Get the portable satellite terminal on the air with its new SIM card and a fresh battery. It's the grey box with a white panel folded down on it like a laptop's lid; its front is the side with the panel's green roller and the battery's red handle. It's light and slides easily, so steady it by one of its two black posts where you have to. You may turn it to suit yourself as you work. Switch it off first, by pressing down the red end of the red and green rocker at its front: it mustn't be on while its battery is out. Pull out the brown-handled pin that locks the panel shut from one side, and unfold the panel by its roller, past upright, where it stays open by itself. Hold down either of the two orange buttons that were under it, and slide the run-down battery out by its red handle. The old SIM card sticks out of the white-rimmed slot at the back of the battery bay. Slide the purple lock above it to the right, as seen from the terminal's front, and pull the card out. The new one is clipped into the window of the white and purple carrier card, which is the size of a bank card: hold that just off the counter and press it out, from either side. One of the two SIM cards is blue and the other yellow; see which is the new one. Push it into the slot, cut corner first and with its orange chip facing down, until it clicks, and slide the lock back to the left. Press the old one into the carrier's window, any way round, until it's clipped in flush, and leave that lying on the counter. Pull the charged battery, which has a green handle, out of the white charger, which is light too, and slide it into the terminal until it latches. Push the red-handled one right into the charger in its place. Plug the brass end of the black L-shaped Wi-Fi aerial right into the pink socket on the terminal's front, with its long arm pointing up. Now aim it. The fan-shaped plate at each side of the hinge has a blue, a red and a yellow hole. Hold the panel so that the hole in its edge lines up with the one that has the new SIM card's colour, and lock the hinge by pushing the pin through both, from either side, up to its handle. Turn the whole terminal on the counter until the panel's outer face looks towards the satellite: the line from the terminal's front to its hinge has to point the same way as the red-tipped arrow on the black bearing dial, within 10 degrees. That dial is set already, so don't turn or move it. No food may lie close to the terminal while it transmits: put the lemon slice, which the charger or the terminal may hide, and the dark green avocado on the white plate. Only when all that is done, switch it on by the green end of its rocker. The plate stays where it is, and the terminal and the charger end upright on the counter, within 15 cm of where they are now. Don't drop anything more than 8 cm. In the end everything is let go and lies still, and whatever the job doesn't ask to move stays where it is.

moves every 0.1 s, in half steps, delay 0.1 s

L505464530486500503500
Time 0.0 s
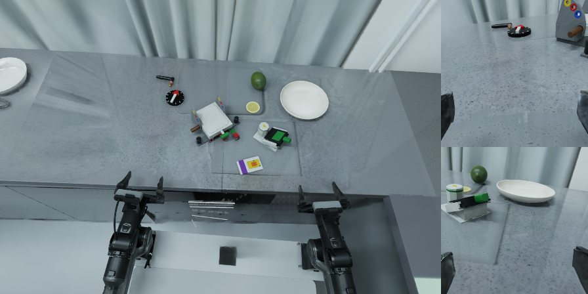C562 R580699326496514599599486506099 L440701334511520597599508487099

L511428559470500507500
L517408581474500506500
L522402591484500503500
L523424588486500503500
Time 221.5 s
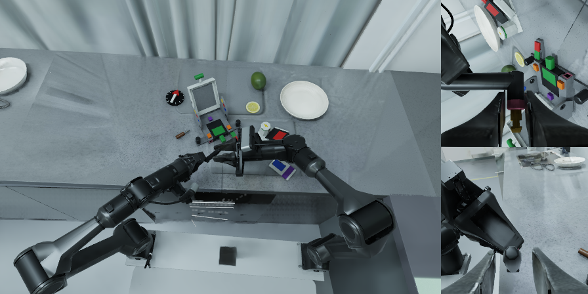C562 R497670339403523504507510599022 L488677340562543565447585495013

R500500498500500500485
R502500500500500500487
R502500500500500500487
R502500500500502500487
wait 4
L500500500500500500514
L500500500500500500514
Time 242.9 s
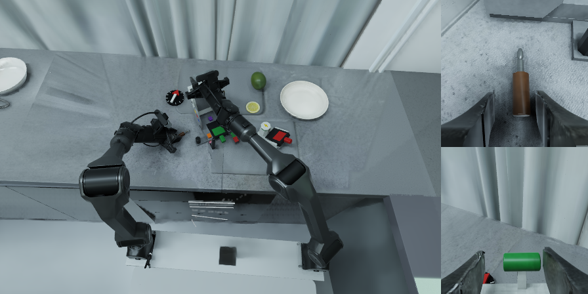C562 R481672417454519587589500546047 L461714381557572540557500418031

R509512511 L506502499
R509510509 L506500499
R511510509 L506500499
R511512509 L506500499
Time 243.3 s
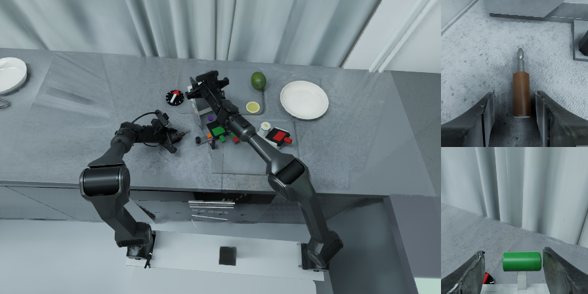C562 R481673417454519587589500546047 L461715381557572540557500418031

R509510507 L506500499
R506508505
R506504503
R504502502
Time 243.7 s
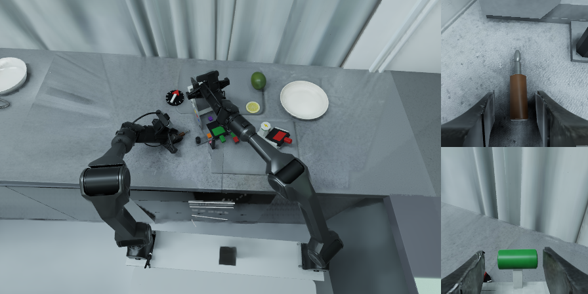C562 R481674418455520587589500546047 L462715381557572539556500417031

hold
hold
hold
hold
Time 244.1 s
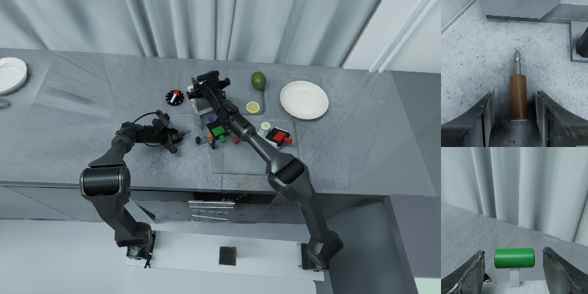C562 R482674418456521587589500545047 L462715381557572539556500417031

R500500500502500500460 L500500500500500498469
R500500500502500500460 L500500500500500498469
R500500500502500500466 L500500500500500500483
R498500498500500500468 L498500498500500500487
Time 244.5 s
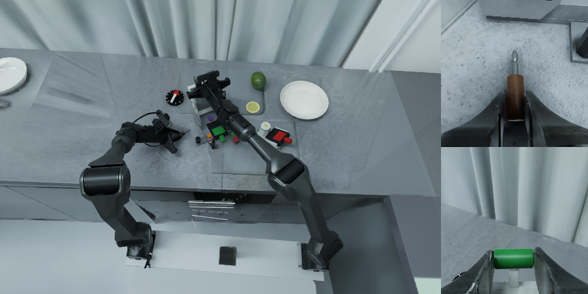C562 R482674419456520588590500544032 L462715381558572539556500417013

R498500498500498500468 L498500498500500500488
R498500498500498500468 L498500498500500500488
hold
hold
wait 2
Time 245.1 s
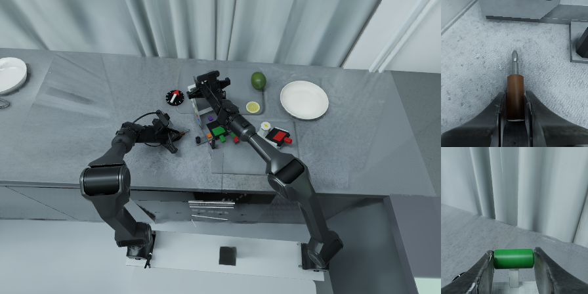C562 R482674419456520588589500545032 L462715381558572539556500417013

R507498485494500499490 L500486498
R514492471490502495490 L502474498
R519492460485502493490 L504454502
R523494458483504491490 L505436508500504500490
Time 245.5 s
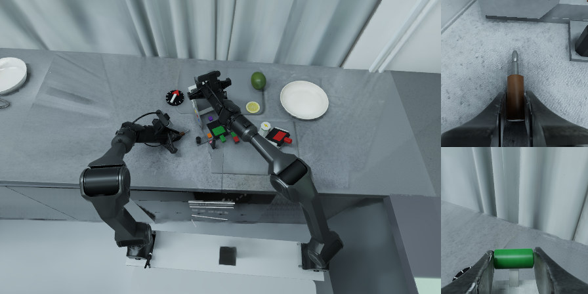C562 R483673416456523587589500545032 L462714381557572539556500417013

R521496458483504491490 L507418513502510500490
R519500460483502493490 L509410515502514500490
R513502469488500495490 L509420513502512500490
R513506467487500493490 L514430521502514502490
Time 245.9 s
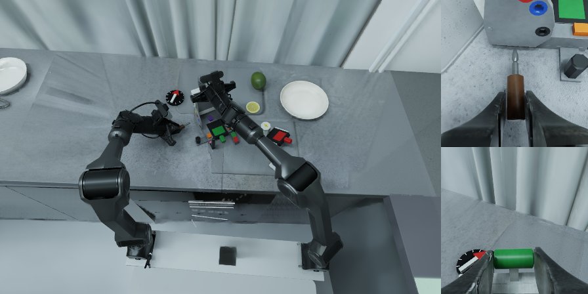C562 R487671409458532585590500544032 L463703383560572535552499414013

R515508463485500493490 L519438531502516502490
R519510458483500491490 L514458527500512500490
R518514456483500491490 L509478515500506500490
R517516460483500491490 L505492508
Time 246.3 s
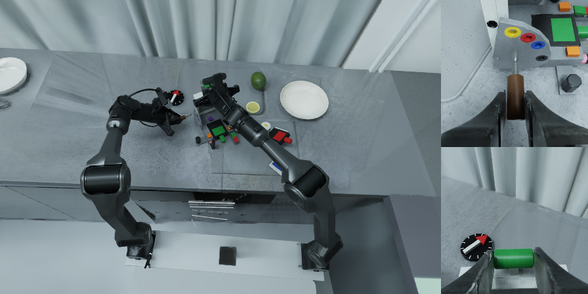C562 R490671403460540582590500544032 L465694386562572531545500411013

R513516467487500493490 L505492508
R510516473490500495490 L505490510
R505512484494500497490 L505490510
R503512488494500497490 L503492508
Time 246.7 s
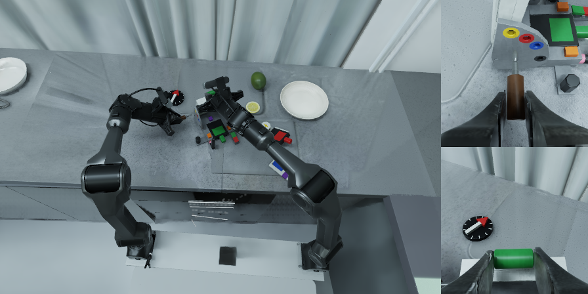C562 R493672397461547580590500544032 L465694386562572530544499410013

R501512490494498497490 L501496506
R503512488494498497490 L500498504
R503512488
R503512488496500498490
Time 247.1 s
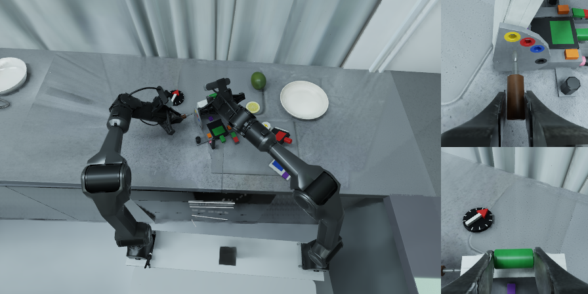C562 R494673395462550578590500544032 L465694387562572530544500410013

R499510492
R498508496
R496506500
R494506502
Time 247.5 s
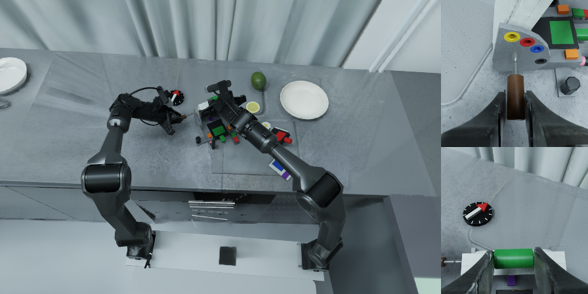C562 R495674393463552577590500544032 L465694387562572530544500410013

R494506502
R494506502
R494504502
R494504502
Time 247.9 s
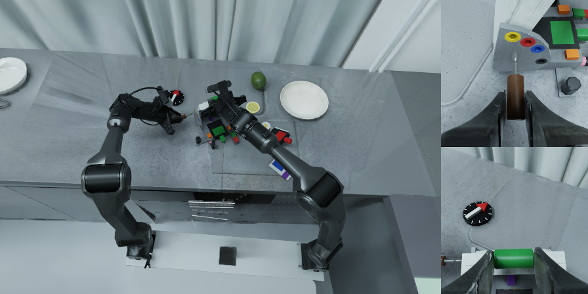C562 R495674392463552577590500544032 L465694387562572530544500410013

R494504502
R494504502
R496504502
R496504502
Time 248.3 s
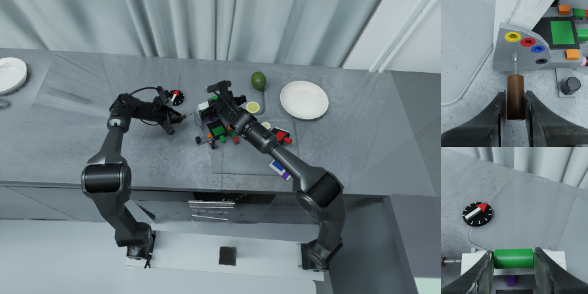C562 R495674392463552577590500543032 L465694387562572530544500410013

R496504502
R496504500
R498502500
hold
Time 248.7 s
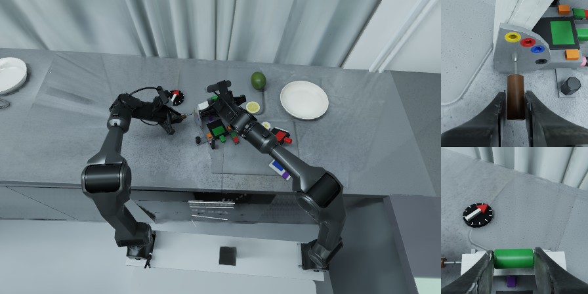C562 R495674393463552577590500544032 L465694387562572530544500410013

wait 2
R498502502 L504498504
R498500504 L509498507500502498490
R496500504 L513496511
L513498509
L511500507
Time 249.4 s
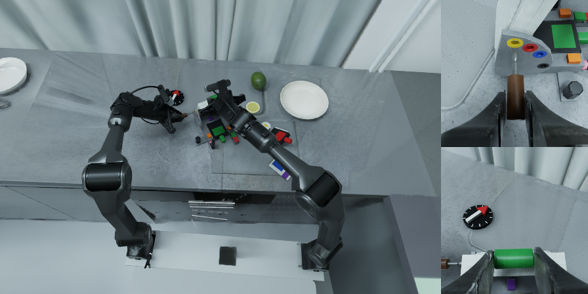C562 R495673393463551577590500544032 L466693388563572531544500410013

R502504498 L506500503
R502504498
R502504498
R502504498
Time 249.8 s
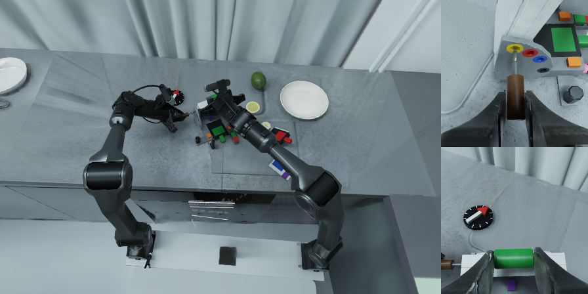C562 R494673394462551577590500544032 L467693389563572530543499410013

R502504498
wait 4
L504500500
L508500501
L508498503
L509500507
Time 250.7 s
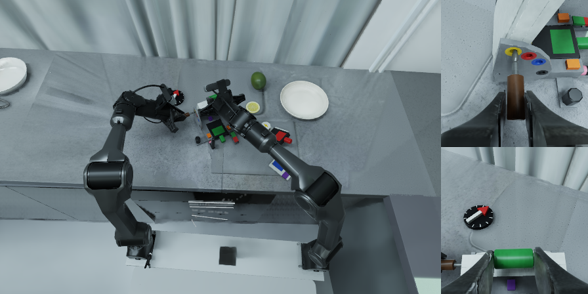C562 R494673394462551577590500544032 L468693389563572530543499410013

L508500505
L508500505
L506500503
hold
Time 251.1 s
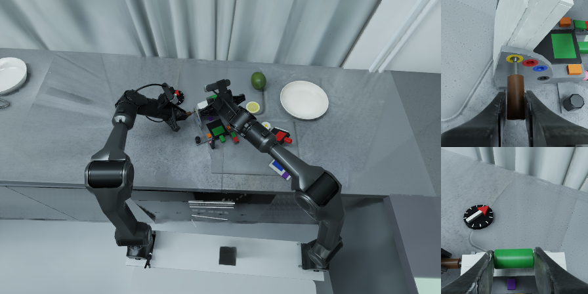C562 R494673393462551577590500544032 L470693390563571530543499410013

hold
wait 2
R498500500 L506498503
L513498507
R498500498 L517496507
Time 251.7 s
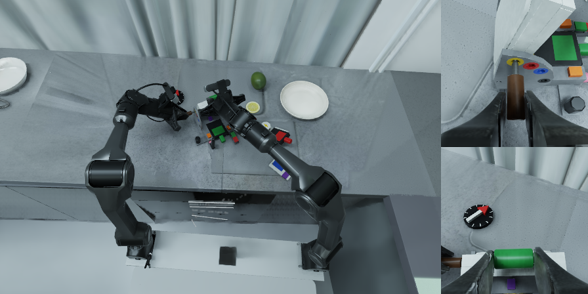C562 R495673393462551577590500544032 L471693390563571530544499410013

L510498505
R498500500 L510498505
R496500500 L515500507
L517500509
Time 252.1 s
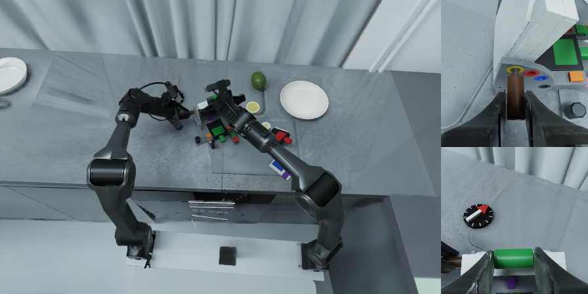C562 R495673393463552577590500544032 L472693391563572530543499410013

L515500507
L508500505
R496500500 L506500503
R494500501 L506500501
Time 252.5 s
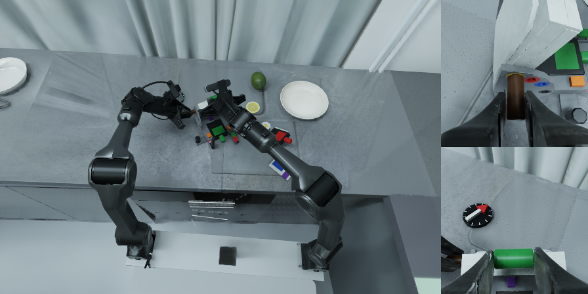C562 R495673393463552577590500543032 L474693392563572530544499410013

R494500501 L506500501
R494500501 L506500501
R494498501 L506500501
R494498501 L506500499
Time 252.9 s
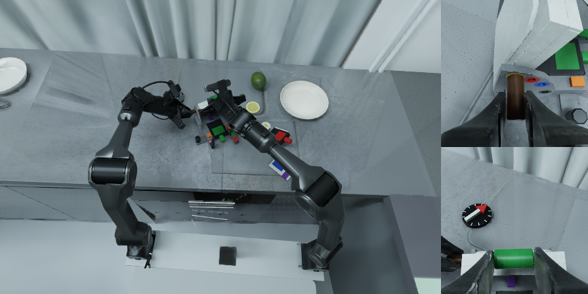C562 R495673393464552577590500543032 L474693392563572530544499410013

R494498499 L504500500
R496500498 L504500500
R496500498 L504500500
R496500498 L504500500
R496500498
R496500498
R496500498
R496500498
R496500498
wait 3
R500498500 L500500496
R504498502 L494502495
R504498502 L496502494500502500514
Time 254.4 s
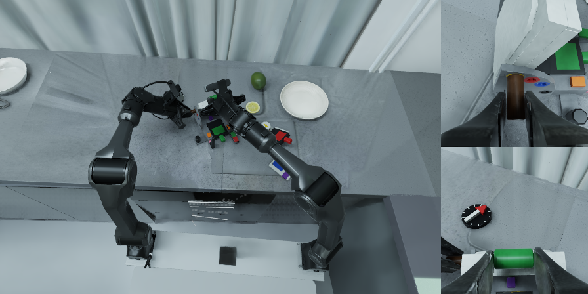C562 R495673394464552577590500543032 L474693392562572530544500410013

L496500494
L496502494
R508498503 L490502497500500500490
R514498505 L486502497500500500489
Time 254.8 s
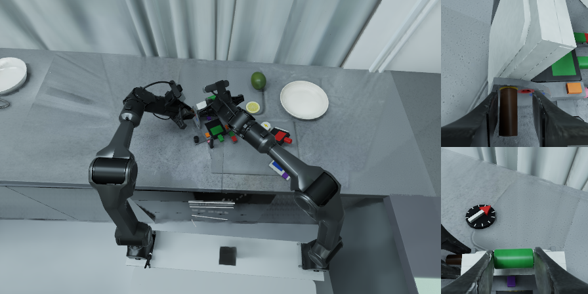C562 R493674393462551577589500545032 L475693392563572530543500410024

R514498505 L488502495500500500493
R512498505 L489502493
R510498503 L491502493
R510498503 L494502495
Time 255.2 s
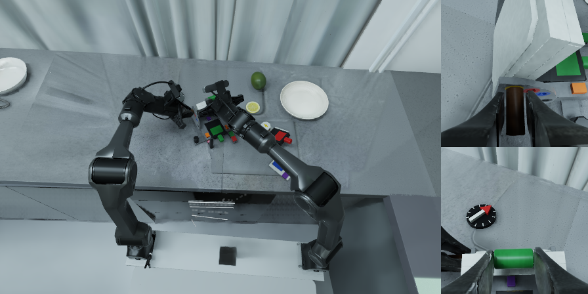C562 R493674393462551577589500545032 L474693393563571531543501410015

R510498503498502498514 L498498494498502500515
R508498503 L498498496498502500515
R508498503 L498498498500500500508
R504492504502502502489 L496496504
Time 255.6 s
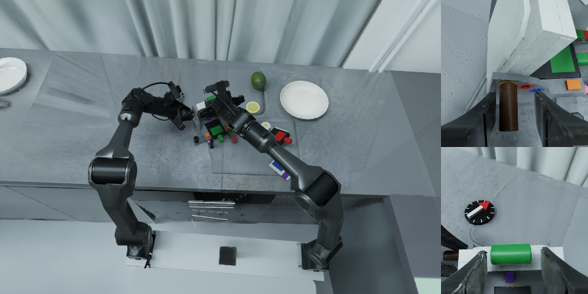C562 R494675393463553576589499545044 L474694391564572529542499409029

R500488504504500502488 L496496504
R498488502504500502493 L499496506
R500490502 L498498504
R500490502 L498498504
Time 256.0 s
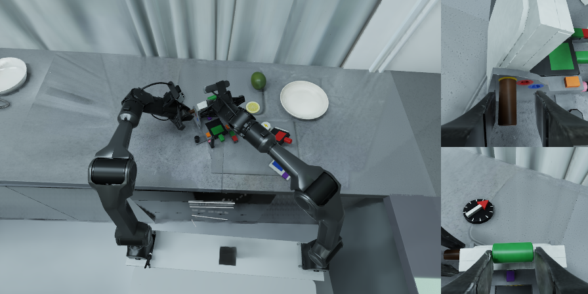C562 R494675393463554576590499544033 L474693391564572529542499409029

R500492502
R498492502502500502517 L486494495
R498494502502500502517 L471492488
R500496500500500500509 L460492481
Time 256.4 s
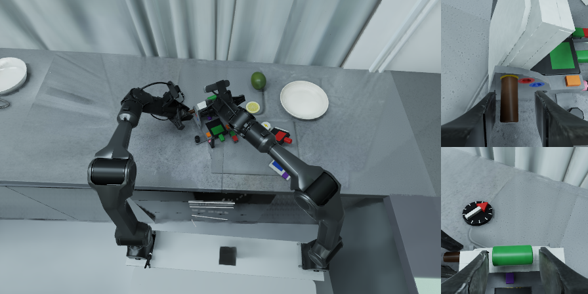C562 R495674393463553577590499544045 L473693392563571530543500410029

L458496475
R505494486 L465500463496500500500
R512490473 L472500454496498500500
R523488464 L483498441494490501500
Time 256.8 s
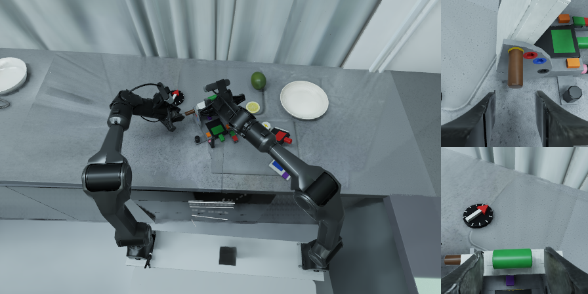C562 R495673393463552577590499544049 L465691388562572532545501411029

R529488459496500498500 L490496431494486501500
R543498460492502497500 L503506440490474503500
R555508461488502495500 L512518455490464503500
R567532480483504491508 L522532472488458505500
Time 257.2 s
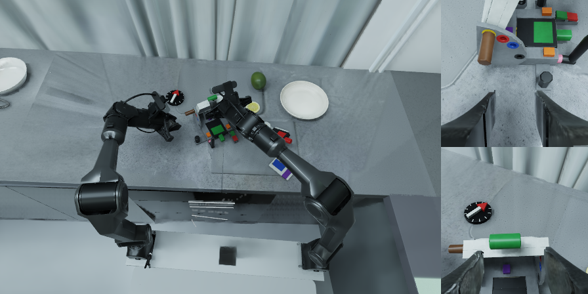C562 R499669388463552577590499544049 L464689378559573535551500414029

R574552500479506490508 L529540482488456505500
R557554507481504492500 L522536494490466505500
R550562516479504492500 L518536500492468505500
R546566524479504492500 L518536502495468506500
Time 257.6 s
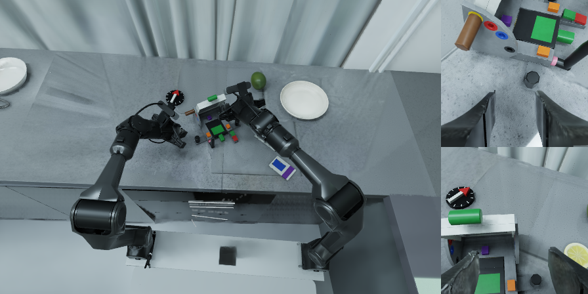C562 R511673388467559574591499541057 L469692372548576543569497428029

R551572530477504492500 L520538504495466506500
R551582538475504490508 L521538506495462506500
R550584540475504490508 L521538508497462508500
R543578538475504492500 L521536510499464508500
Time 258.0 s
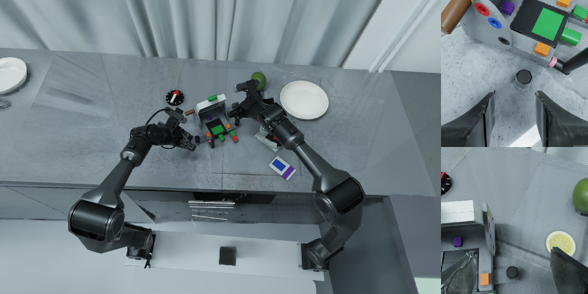C562 R521681393472566570593499538062 L473697370538580546581495442029

R541574537477504494505 L521532512501466510500
R543574537477504494505 L521530514503468510500
R541572535477504494500 L523532514503470510500
R528558524480502498500 L518526519505480508500
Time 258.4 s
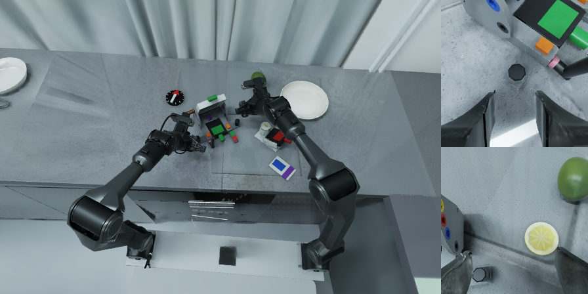C562 R529690401478573565594498535068 L476702368525584549592495461029

R521552516482502498506 L512518521507492507500
R517546511484500499506 L508512521509502507500
R515544509484500499500 L506508520509506507500
R513542507484500499500 L506506520509508507500
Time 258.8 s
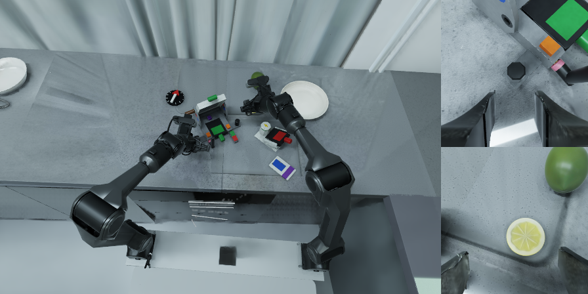C562 R534696406481577561594497534074 L477704368520585550595495470029

R508538503486502501500 L508508519509508507500
R506534499486502501500 L505504518509506507500
R502530498488500501500 L503502512506504505500
R502528498488500501500 L502498506
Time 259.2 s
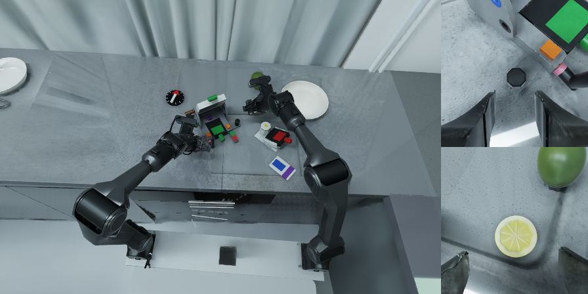C562 R537700408483579559594497533074 L478705370519584551594499467029

R502528498488500503500
R504528496488500503500
R501524494488500503500
R497520490488500503500
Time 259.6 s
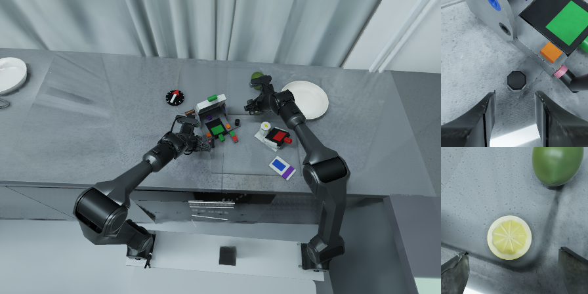C562 R538702409483580557595496532074 L478705370518583552594500467029

R493516489490500503500
R491514487490498503500
R491514487490498505500
R491514487492498503500
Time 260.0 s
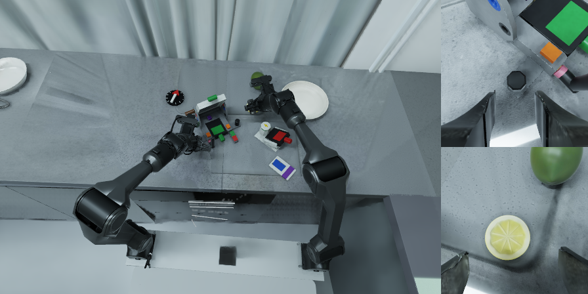C562 R539702410484581557595497532074 L478705370518583552594500467029

R493514489492500503500
R497510492
R498508494
R498504496
